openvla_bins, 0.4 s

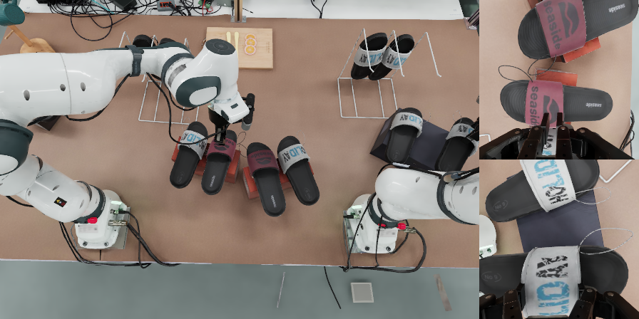R 801 -82 968, -19 52 83, 64 -58 51, 62. L -60 -64 923, -4 56 83, -11 82 -56, 14. Camera 1108, 1 -33 -95

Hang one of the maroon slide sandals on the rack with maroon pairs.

128 128 128 128 128 128 64 128 136 147 127 130 131 231
